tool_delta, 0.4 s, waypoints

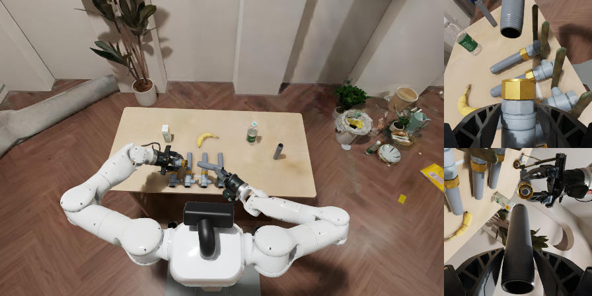R 3 1059 555, -70 12 71, -48 -82 -33, 33. L -192 1125 620, 71 68 19, -17 43 -89, 40. Camera 1273, 2 84 54, 100 -2 0

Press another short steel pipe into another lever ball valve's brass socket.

R505508515497498500485 L517488505501503506482
